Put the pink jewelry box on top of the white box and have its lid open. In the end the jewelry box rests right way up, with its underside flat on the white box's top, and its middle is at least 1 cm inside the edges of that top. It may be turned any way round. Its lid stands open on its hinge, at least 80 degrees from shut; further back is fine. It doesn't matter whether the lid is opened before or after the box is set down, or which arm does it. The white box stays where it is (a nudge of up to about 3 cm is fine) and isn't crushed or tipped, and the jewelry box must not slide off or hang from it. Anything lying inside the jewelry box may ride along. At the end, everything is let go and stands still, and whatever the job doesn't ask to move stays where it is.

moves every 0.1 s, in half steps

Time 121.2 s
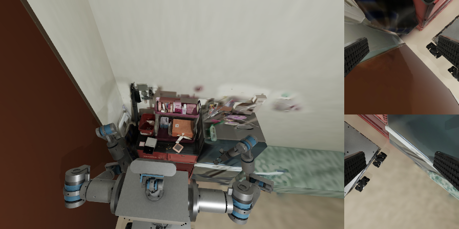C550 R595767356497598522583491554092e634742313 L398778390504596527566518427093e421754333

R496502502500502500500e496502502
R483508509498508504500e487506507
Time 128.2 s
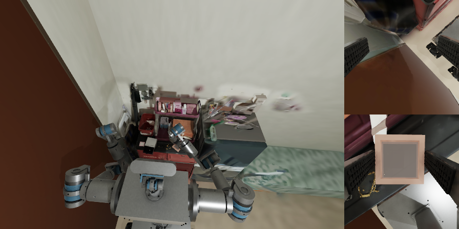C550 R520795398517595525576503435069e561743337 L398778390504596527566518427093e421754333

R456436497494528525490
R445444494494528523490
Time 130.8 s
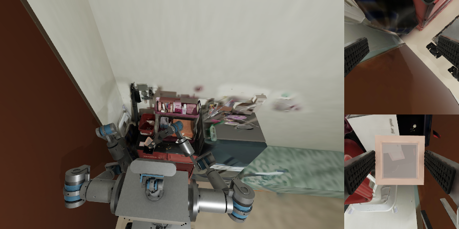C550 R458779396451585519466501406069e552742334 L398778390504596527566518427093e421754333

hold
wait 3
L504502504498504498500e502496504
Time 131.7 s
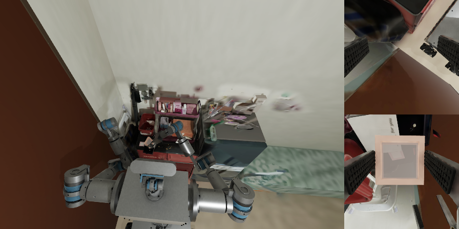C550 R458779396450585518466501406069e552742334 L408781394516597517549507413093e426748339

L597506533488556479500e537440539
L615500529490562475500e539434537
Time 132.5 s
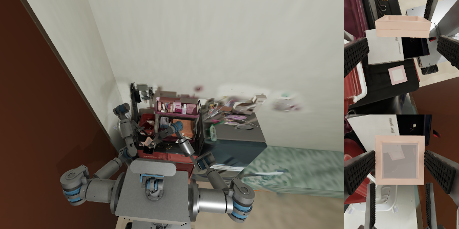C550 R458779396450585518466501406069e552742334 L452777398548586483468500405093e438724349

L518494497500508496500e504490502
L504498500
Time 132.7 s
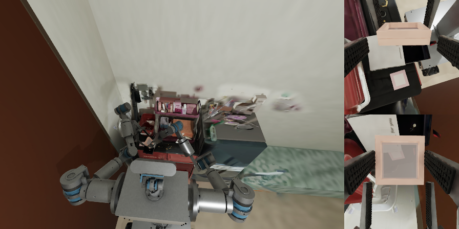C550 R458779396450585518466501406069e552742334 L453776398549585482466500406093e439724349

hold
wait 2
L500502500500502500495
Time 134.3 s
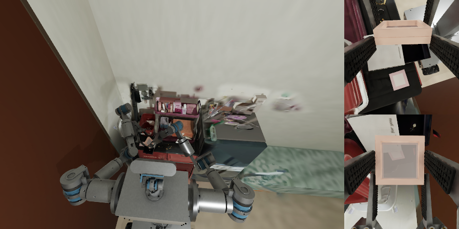C550 R458779396450585518466501406069e552742334 L453778398548586482464500407076e440724349

L500500500500500500495
L500500500500500500495
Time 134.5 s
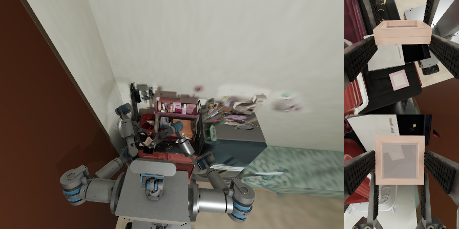C550 R458779396450585518466501406069e552742334 L453778398548586482464500407073e440724349

L500500500500500500495
L502500500500500500495
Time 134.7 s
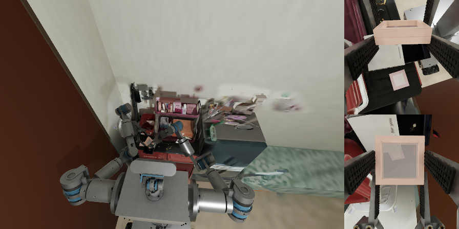C550 R458779396450585518466501406069e552742334 L453778398548586482464500407071e440724349

L500500498500500500495
L500500500500500500495
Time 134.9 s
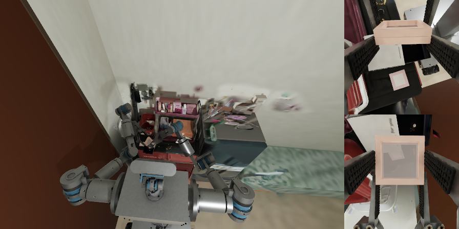C550 R458779396450585518466501406069e552742334 L453778398548586482464500407070e440724349

L500500500500500500495
L500500500500500500509
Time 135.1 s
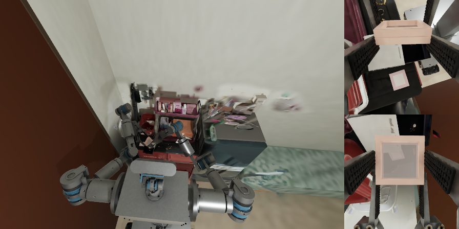C550 R458779396450585518466501406069e552742334 L453778398548586482465500407069e440724349

hold
hold
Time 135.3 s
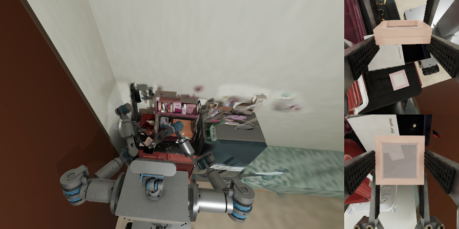C550 R458779396450585518466501406069e553743334 L453778398548586482465500407069e440724349

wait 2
R508492497505500514490
R516484495510500527490
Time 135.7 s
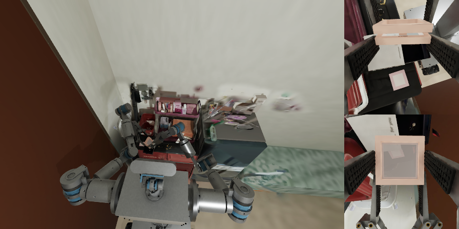C550 R459778395445581520466500406069e556747331 L453778398548586482464500407070e440724349

R521484492511500533490
R519482492511502533490
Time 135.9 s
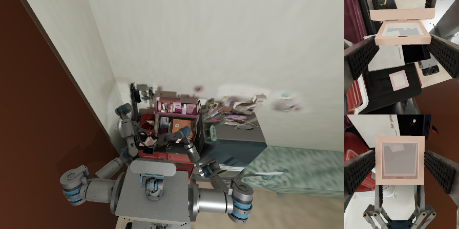C550 R461776395435573524466500406069e562754325 L453778398548586482465500406070e440724349

R519482492510502531490
R517482493510500531490
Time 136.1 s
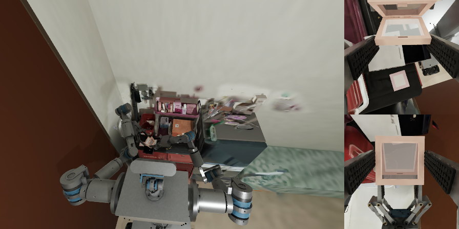C550 R463774394428564527466501406069e567760318 L454778398548586482465500406070e440724349

R515482493511500533490
R515482493511502533490
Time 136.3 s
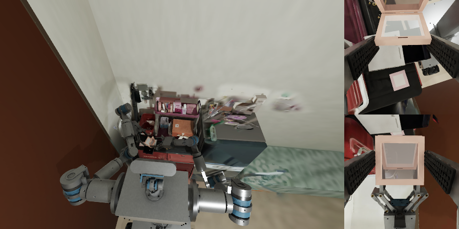C550 R464772393420553529466501406069e571765311 L453778398548586482465500406070e440724349

R515482493511502533490
R513482493510500531490
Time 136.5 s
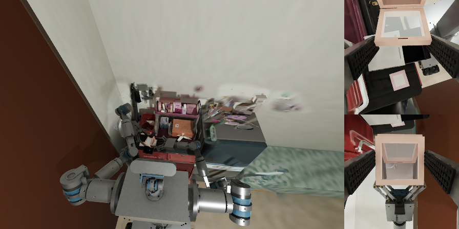C550 R465771393416544531466501406069e573768304 L453778398548586482465500406070e440724349

R512484495510500531490
R510484495509500533490
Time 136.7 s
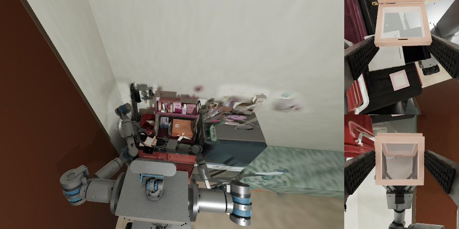C550 R467768393411533533466501406069e575770298 L453778398548586482464500407070e440724349

R508484495509502533490
R508482495511502533490
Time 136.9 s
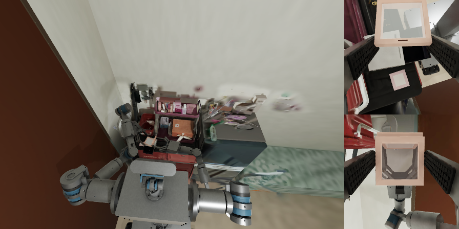C550 R468766392408517534466501406069e575772291 L453778398548586482464500407070e440724349

R504490498504500520490
hold
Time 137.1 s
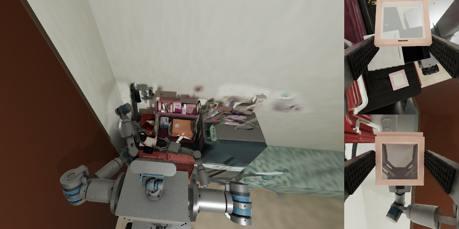C550 R468766392407512534465501406069e574772288 L453778398548586482465500406070e440724349

hold
hold
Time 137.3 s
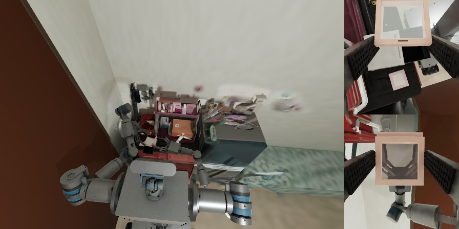C550 R468766392407512534465500406069e574772288 L453778398548586482465500406070e440724349

hold
L500500500500500500514
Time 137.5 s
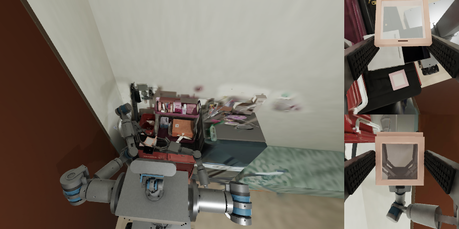C550 R468766392407512534465500406069e574772288 L453778398548586482465500406072e440724349

L500500500500500500511
L500500500500500500507
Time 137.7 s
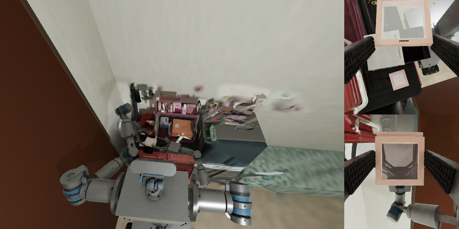C550 R468766392407512534465500406069e574772288 L453778398548586482465500406080e440724349

hold
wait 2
L496478500500500500508
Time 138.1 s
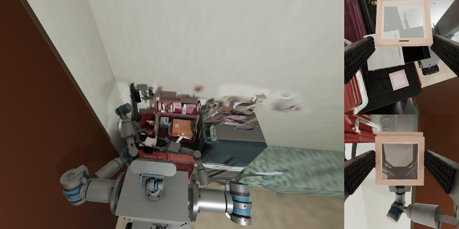C550 R468766392407512534465500406069e574772288 L453778398548586482465500406081e440723349

L490456503500500500508
L487436507500500500506
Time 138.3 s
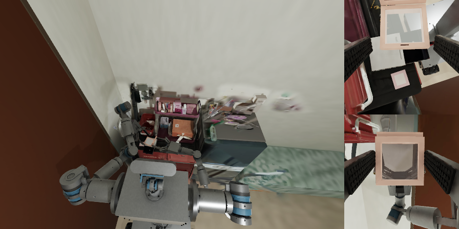C550 R468766392407512534465500406069e574772288 L453772398548586482464501407086e440721350

L485426507
L488454505
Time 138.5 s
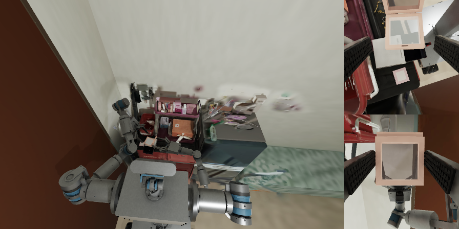C550 R468766392407512534465500406069e574772288 L452765399548586483464501407087e439717352

L496486502e506482504
Le508490499
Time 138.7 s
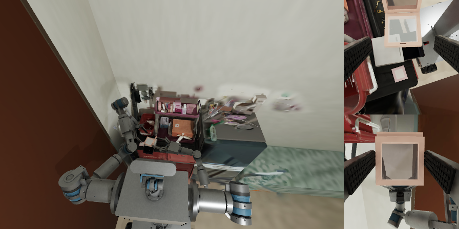C550 R468766392407512534465500406069e574772288 L450765399548586482465500406087e439716353

hold
hold
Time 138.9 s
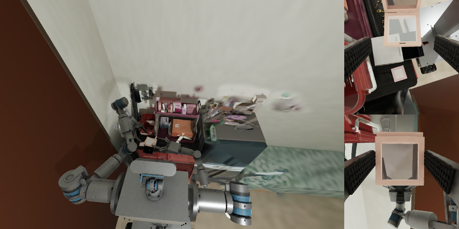C550 R468766392407512534465500406069e574772288 L450765399548586482465500406087e439715353

hold
R496510506e502500506
R492540523500498496490e506496526
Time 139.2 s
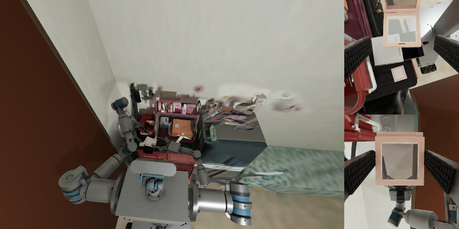C550 R467767393407512534466500406069e574772290 L450765399548586482465500406087e439715353

R489572543497498492490e510492547
R494590557497500490490e512488557
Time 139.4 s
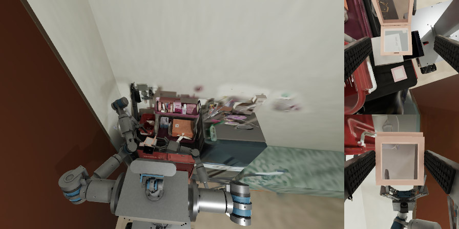C550 R466775398407515533467500406069e575771295 L450765399548586482465500406087e439715353

R502588556497502490490e512488553
R507560540497502492490e507490536
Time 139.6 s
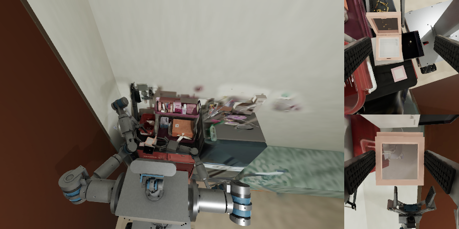C550 R466784403408519534466500406069e576770299 L450765399548586482465500406087e439715353

R505522518e503496516
R500504504
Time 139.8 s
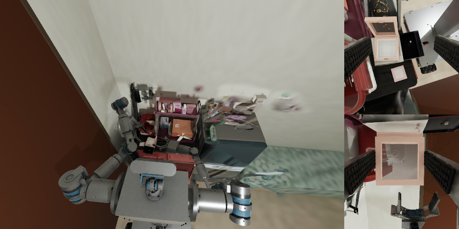C550 R467786404408520534466500406069e576770301 L450765399548586482465500406087e439715353

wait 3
R502502500
R502504500
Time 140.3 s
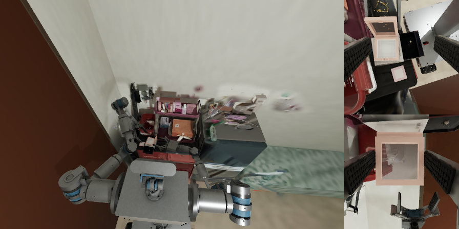C550 R467786405408520534466501406069e576770301 L450765399548586482465500406087e439715353

R500506500
R500504500
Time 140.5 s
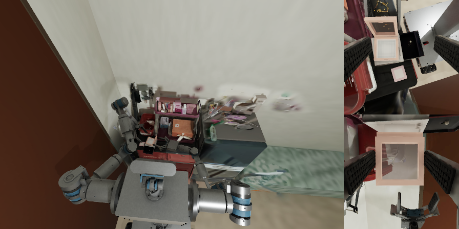C550 R467786405408520534466501406069e576770301 L450765399548586482465500406087e439715353

hold
R500504500
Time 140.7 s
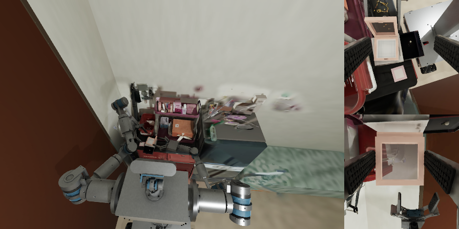C550 R467787405408520534466501406069e576770301 L450765399548586482465500406087e439715353

R500506500
R500504500
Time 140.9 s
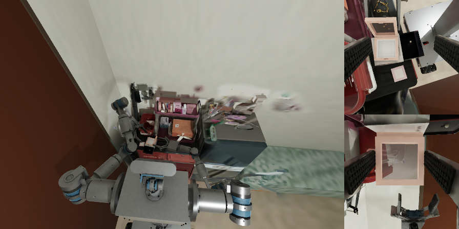C550 R467787405408520534466501406069e576770301 L450765399548586482465500406087e439715353

R500504500
hold
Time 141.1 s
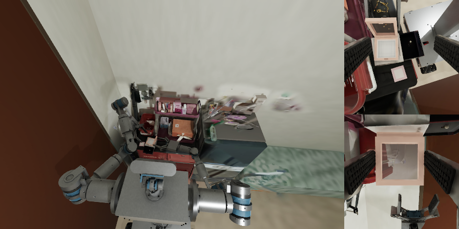C550 R467788405408520534466501406069e576770301 L450765399548586482465500406087e439715353

R500502500
R500504500
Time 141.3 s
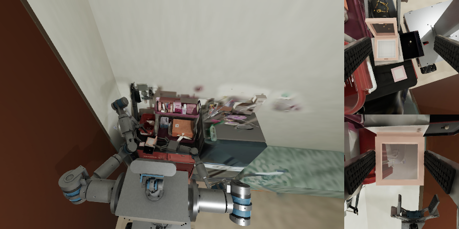C550 R467788405408520534466501406069e576770301 L450765399548586482465500406087e439715353

R500506500
R500504500
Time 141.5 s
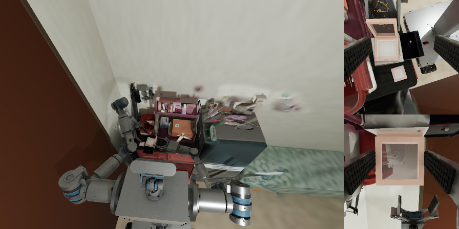C550 R467788405408520534466501406069e576770301 L450765399548586482465500406087e439715353

hold
R500502500
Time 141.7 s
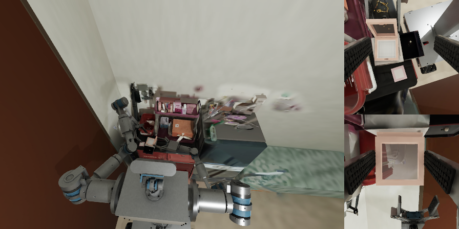C550 R467789405408520534466501406069e576770301 L450765399548586482465500406087e439715353

R500504500
R498504500
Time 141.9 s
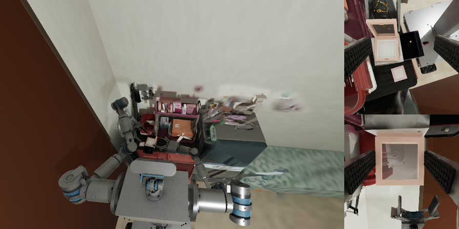C550 R467789405408519534466501406069e576770301 L450765399548586482465500406087e439715353

R498506500
R500504500
